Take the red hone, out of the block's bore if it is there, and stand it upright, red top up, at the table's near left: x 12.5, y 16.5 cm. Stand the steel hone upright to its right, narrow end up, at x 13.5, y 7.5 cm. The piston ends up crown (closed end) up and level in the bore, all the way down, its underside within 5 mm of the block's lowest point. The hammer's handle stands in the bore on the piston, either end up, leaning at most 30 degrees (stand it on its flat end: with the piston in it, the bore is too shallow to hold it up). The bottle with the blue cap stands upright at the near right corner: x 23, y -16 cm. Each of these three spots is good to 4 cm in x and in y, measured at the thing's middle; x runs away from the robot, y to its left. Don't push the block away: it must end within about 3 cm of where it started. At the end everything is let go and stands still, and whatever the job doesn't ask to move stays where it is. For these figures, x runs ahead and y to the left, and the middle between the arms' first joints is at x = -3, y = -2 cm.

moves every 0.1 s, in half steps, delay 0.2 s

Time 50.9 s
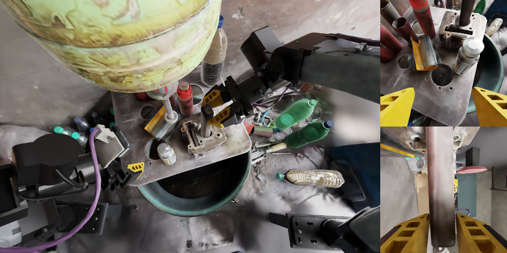C568 R507592292414534462538494408031 L458604276555571544558506419076

L512442481500546487500
L512448484501540486500
L505446496501530486500
L510442500505526484500
L516446495505524484500
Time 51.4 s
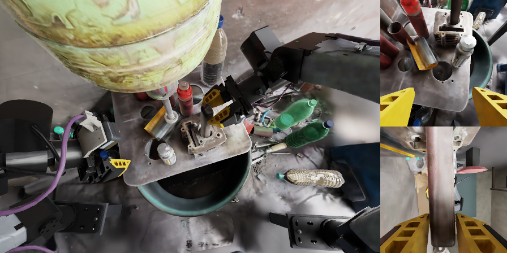C568 R507592292414534462538495408031 L453599278561573532545502410076

L517450498505520484500
L514450501508516483500
L512450507508512483500
L513450510508510483500
L514450511508510483500
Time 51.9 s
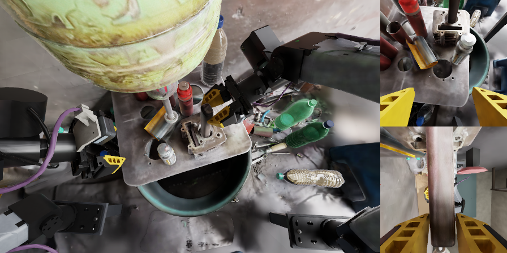C568 R507592293414534462538495408031 L452598279562574527541500409076

L517452508508510483500
L519452502509510484500
L520454500509512484500
L520454500509510484500
L520454500509510484500
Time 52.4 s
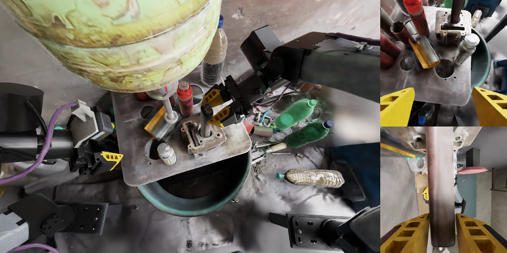C568 R507592293414534462538495408031 L451598280561574527541499409076

L522454501509510484500
L518460499508510486500
L514472498506508489500
L508484499503504492500
L504490501504502495500
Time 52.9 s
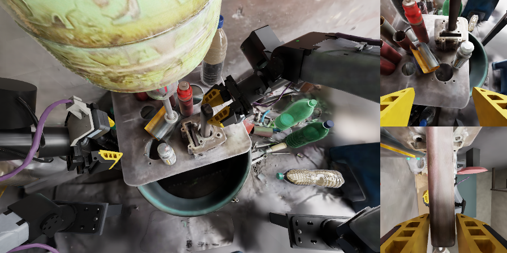C568 R507592293414535462538495408031 L453593280566570527538500407076

L503494502
L502496504
L501498506
L499498504
hold
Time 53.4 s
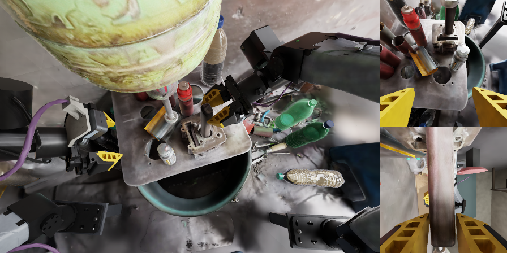C568 R507592293414535462538495408031 L454592280568569526537500407076

hold
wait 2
R500500500500500500540 L512496521502504501494
R500500500500500500540 L523492540505506504494
R508498499500500500540 L536490562502510507500
R518494496500498500524 L545498573497512510500
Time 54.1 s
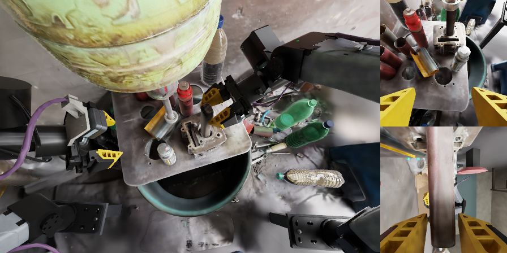C568 R507592293414535463538496408069 L454590282568568528536502407071

R520492493499496502520 L542504564496512509500
R529488494497496500508 L545508561496512509500
R535488496494496498500 L546502559498514509500
R541490498492496497500 L552504564496514509500
R535498503501498496500 L553514562496514509500
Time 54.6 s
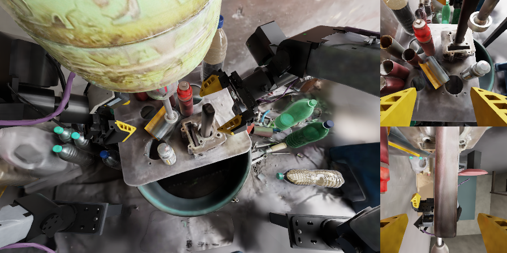C568 R511590296414536465538502408092 L462590298566572522531501405071

R528504506509498494500 L551520558493514510500
R520506507516498495500 L551522555492514511500
R514504508522498494500 L554524555493514510500
R514502505525498494500 L554530548493512510500
R512498504529496494500 L552536544493512510500
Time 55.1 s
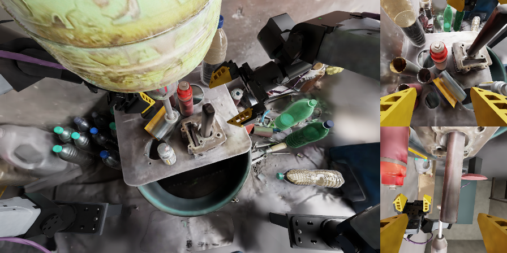C568 R516590300414541469538509408092 L473589315565573519524504403071

R507492500524496498500 L536534522490508510500
R510490503531496498500 L527546500486508512500
R511490508541496495500 L522558481483506512500
R513494512549496494500 L517554478483506512500
R514500515552496491500 L508550479484504511500
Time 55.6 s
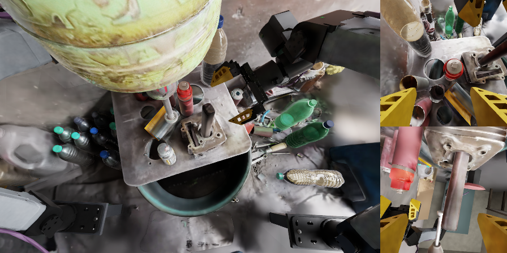C568 R518593303417549474540521411092 L481590323565574517519505402071

R513506520553496489500 L502538484487502510500
R512510524552494487500 L499532484488502509500
R511510526554494485500 L499532484488502509500
R508508526554492485500 L499532484488500509500
R506508525554492485500 L501530486488500509500
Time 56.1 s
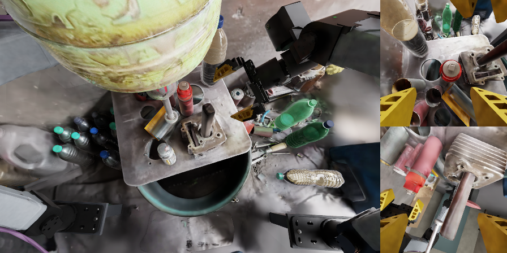C568 R520596308421560488545542421092 L482593322565575514518504402071

R505506526556490485500 L500522490492500507500
R506504525556490485500 L498512493496500505500
R504498525558490483500 L496504499
R502494524558490483500
R501490526559490481500
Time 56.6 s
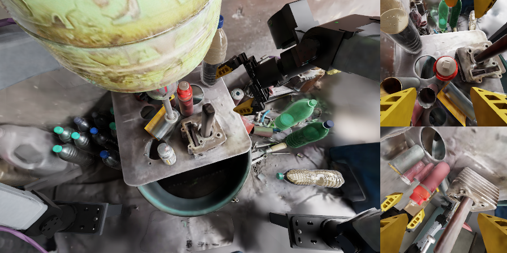C568 R523600315428570503552557436092 L482597320562578510517499401071

R501488526559488481500
R501486528559488481500
R501484528559490481500
R501482528559490481500
R500476527560490480500
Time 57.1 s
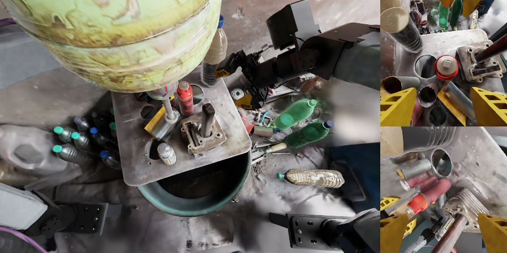C568 R525602320437575520563565457092 L482597320562578510517500401071

R500470530560490480500
R500466527562490481500
R501466528562490481500
R500464527562490481500
R499460529562492481500
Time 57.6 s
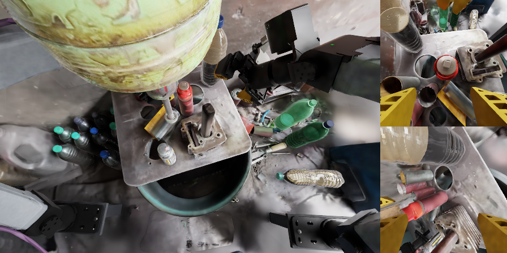C568 R526602324445575537573565479092 L482597320562578510517500401071

R497454528563492482500
R498450526564492481500
R498446526566494482500
R498444526566494482500
R496440525565494483500
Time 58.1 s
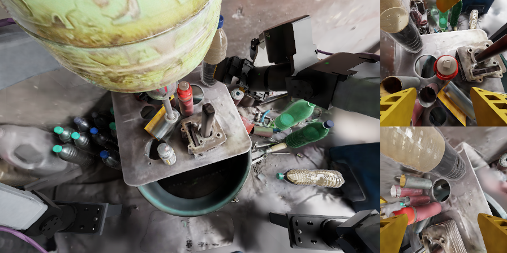C568 R527601328451569554582557501092 L482597320562578510517500401071

R495438524565496483500
R493434522566496485500
R493432520568496483500
R493428520568498483500
R494426521568498483500
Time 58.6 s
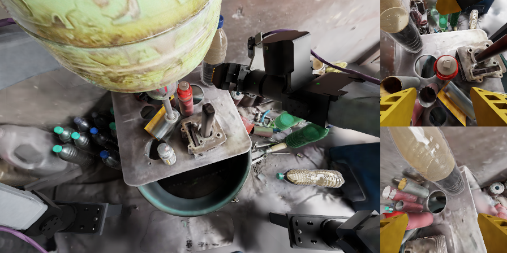C568 R527599331457558569588542520092 L482597320562578510517500401071

R494424518568500486500
R495426516568500486500
R492432514566500485500
R490438513565500483500
R490456510555500483500
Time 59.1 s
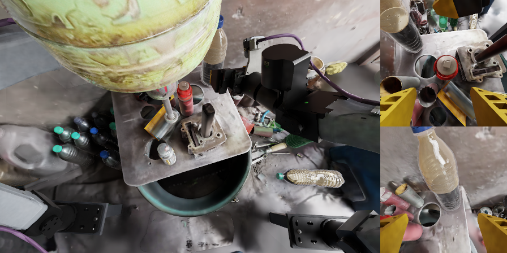C568 R526594334460539583592522533092 L482597320562578510517500401071

R492480507545502483500
R495488504531502488500
R494492501522502494500
R494490501514502498500
R494498498510502500500
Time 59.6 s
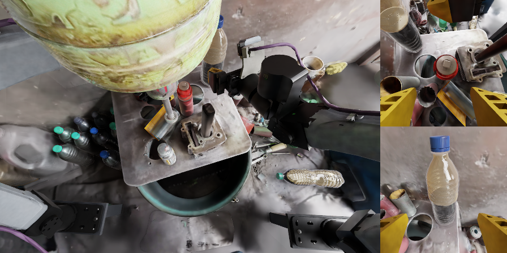C568 R525592336462526589592505538092 L482597320562578510517500401071

R492506497506500499500
R491508498
R491502498507500500500
R492496497507500500500
R492488497508500503500
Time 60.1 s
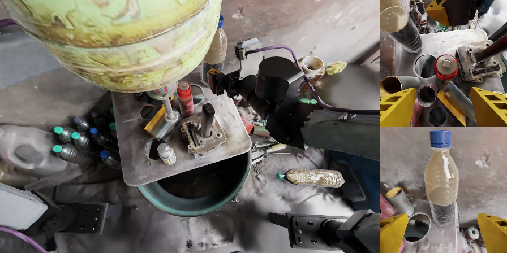C568 R525595337463527589593503538092 L482597320562578510517500401071

R492484497509500504500
R492486497509500504500
R492484497509500504500
R494488495508500503500
R496494495
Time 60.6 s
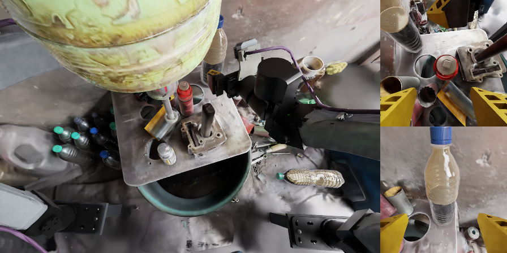C568 R525594337463525589593503538092 L482597320562578510517500401071

hold
R504504498
R503504500
hold
hold
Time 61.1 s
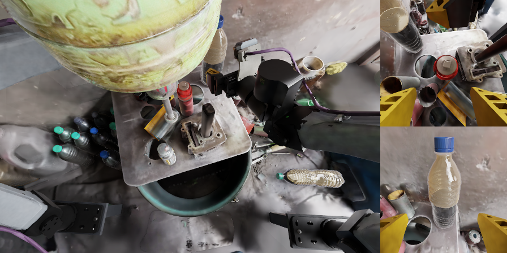C568 R524593337463523590593503538092 L482597320562578510517500401071

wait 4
R493506512 L516504509504498498500
R489512524 L530508520509496494500
R483516547 L541526515505496496500
R475504566502500501500 L547546507500496500500
R477484555505498504500 L534548505
R482480554506498505500 L527560507492496504500
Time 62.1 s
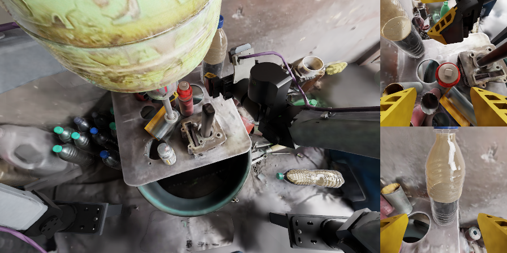C568 R522600340463527589593501538092 L487596321565575514516505401071

R485486551 L522564511491494506500
R484488545 L519558512492494507500
R485490541 L516558505490496507500
R485486536 L512554501490496507500
R484486538 L507554500490496507500
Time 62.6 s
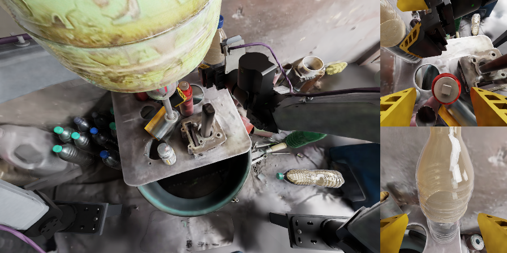C568 R519600348464525590593501536092 L491600321565575514516504401071

R488490533 L508554499488496509500
R493490527 L507552498490496507500
R493490527 L506548499490496507500
R493490527 L503542502492496507500
R491492528 L503538502492496507500
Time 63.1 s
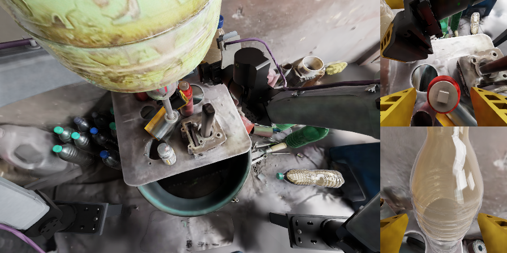C568 R517600353464523590593501537092 L492603320564576512515503401071

R491496526 L503540502492496507500
R494498521 L503540502491496506500
R496500515 L503534502492496507500
R499500512 L502520501495498504500
R499498512 L502504501
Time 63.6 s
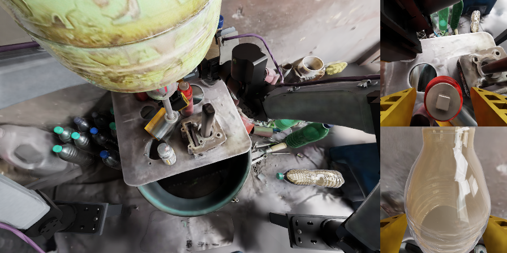C568 R516599355464522591593502537092 L492607321562578511517500401071

R499498512 L500496503
R499498512 L500494503
R498498509 L500496503
R498502503 L500496503
R497504500 L502494501
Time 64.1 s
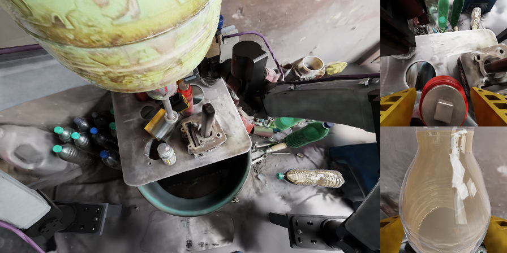C568 R516599357463523590593502537092 L492608321561578510517500401071

L500494503
L500496503
R500496500 L502496501
R500494500 L502496501
R502494501 L502496501
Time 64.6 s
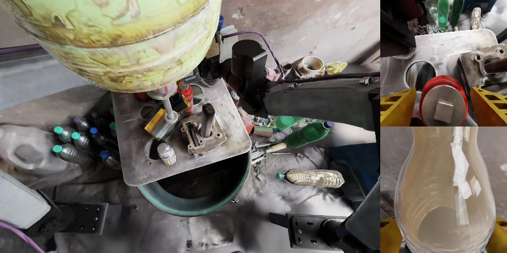C568 R516600357462524589592502538092 L492608321562578510517500401071

R500496500 L502496501
R500496500 L502496501
R500496500
R500496500
R500496500
R500496500
R500496500
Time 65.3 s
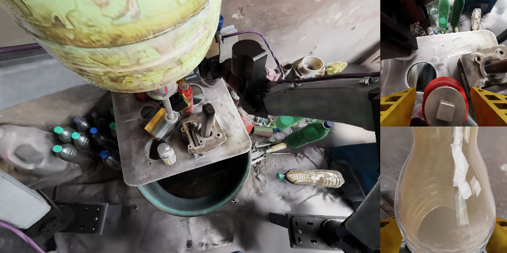C568 R516600357462524589592502538092 L492608321562578511517500401071

R500496500
R500496500
R500496500
R500496500
R500496500502502501460 L500502497499500502460
R500496500502502501460 L500502497499500502460
R498496499502500501460 L498500499500500500460
R496496499502500501460 L498502499500500500460
R496496499502500501460 L498502499500500500460
R497496500502500501460 L498502499500500500460
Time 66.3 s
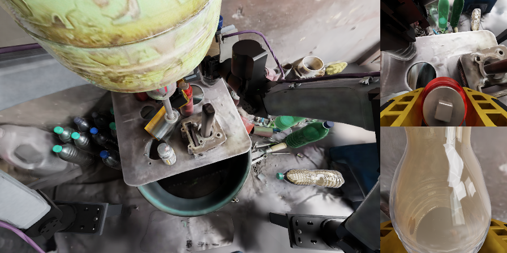C568 R516600357463524590593502538070 L492608321562578511517500401045

R501484498497502500490 L502496504503500500490
R506472499494502498490 L507492510505500496490
R514446488499508502490 L506482509505500496490
R524422475503514502490 L506470509505500496490
R527414470506516505490 L506466509
R540412450510518507490 L507454508505500496490
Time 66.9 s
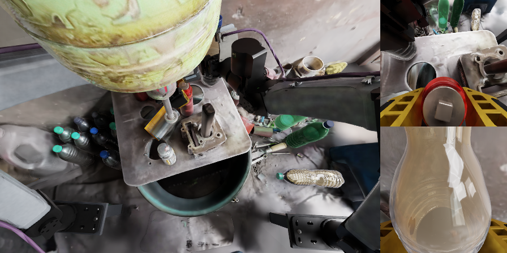C568 R517600357464528589593501537070 L492608321562578511517500401045

R543410432513516510490 L506440509506500495490
R547404420516516512490 L507428510508500493490
R535404443518514513490 L512428514512500491490
R535404446521516516490 L518416516515502486490
R537406440521516516490 L523404522518502483490
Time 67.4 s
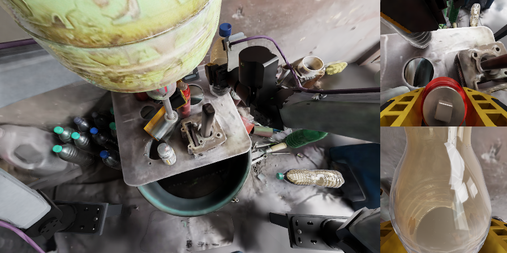C568 R523599344471534589595498532070 L490607319557582507518496402045

R546410425521518516490 L526390525519502482490
R535406446521516518490 L528394526520502480490
R532406447523516520490 L527396520520506480490
R534414441521518518490 L523400512518510479490
R540426423520518517490 L521396508517512480490
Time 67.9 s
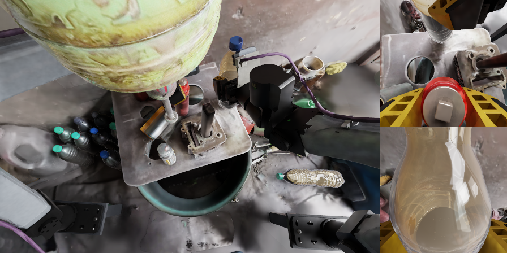C568 R528597332475534591596496528070 L490601320556583507518496402045

R532426444520516517490 L523402510518512479490
R533430445520516517490 L518400499520518477490
R538436439518518516490 L510398487518526476490
R544444421516518515490 L502390477515532476490
R533442442515516516490 L505390484516526475490
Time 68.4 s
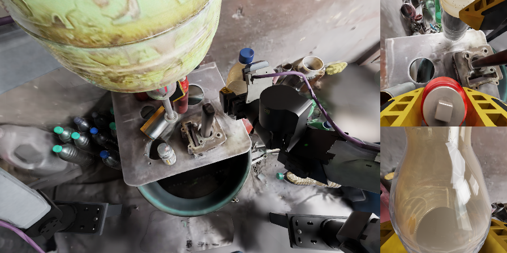C568 R533595318478533592597496525070 L489597318555584504513496401045

R532442447517516520490 L485386486519518472490
R530446443520516523490 L462388481520510473490
R530452433520514523490 L448384476519506474490
R520456450519510524490 L431386469521498476490
R516458475519510524490 L429394465522492474490
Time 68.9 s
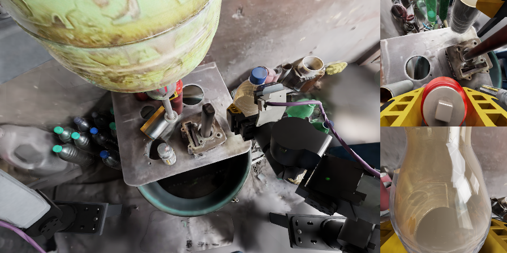C568 R535594303477530593597496525070 L483593316555584499507494400045

R514464488516510525490 L432408464521490476490
R512466494518512526490 L433424465520484477490
R508466499518510526490 L437432471520480477490
R509468504518512526490 L437440471520476480490
R508476506516512522490 L457444461520480480490
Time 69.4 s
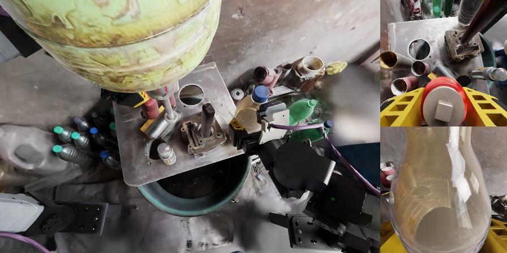C568 R536597298476528593597497526070 L465589308555584506518495402045

R508480506514510521490 L475450449522484481490
R508480506514510521490 L489458437522488481490
R508472506514510521490 L500456460522492481490
R510484503511510516490 L505460459523496482490
R513498500507508510490 L508466456523496482490
